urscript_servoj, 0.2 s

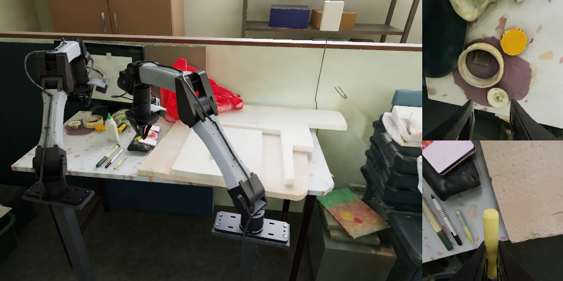R joints 60 134 133 -81 -1 79, 235 111 119, 5 12 -99, -31 -94 -13, 13. L joints 20 135 136 -86 0 89, 444 467 126, 8 3 -100, -93 -35 -8, 40. Camera -603 -332 630, 84 19 -50, 23 -97 1
servoj([1.0546, 2.3463, 2.3237, -1.4160, -0.0238, 1.3736]) # right
rq_move(222) # right
servoj([0.3409, 2.3572, 2.3714, -1.5030, -0.0023, 1.5528]) # left
rq_move(152) # left

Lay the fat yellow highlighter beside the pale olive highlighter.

servoj([1.1277, 2.4759, 2.4367, -1.4155, -0.0347, 1.2901]) # right
rq_move(238) # right
rq_move(153) # left
